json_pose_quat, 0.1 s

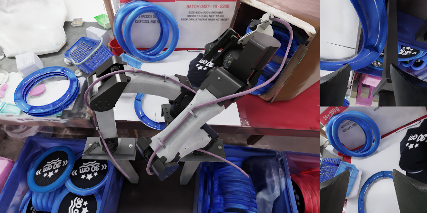R 202 -210 371, 99 5 -16, -4 -84 -54, 65. L 101 -48 67, 10 10 -99, -97 -20 -12, 60. Camera -261 -54 762, 53 4 -84, 3 -100 -3
{"right": {"position": [0.202, -0.210, 0.371], "rotation": [0.203, -0.734, 0.199, -0.617], "gripper": 0.065}, "left": {"position": [0.101, -0.048, 0.067], "rotation": [0.071, -0.774, 0.630, -0.005], "gripper": 0.060}}

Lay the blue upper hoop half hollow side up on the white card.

{"right": {"gripper": 0.066}, "left": {"position": [0.122, -0.041, 0.121], "rotation": [0.053, -0.773, 0.632, -0.038]}}
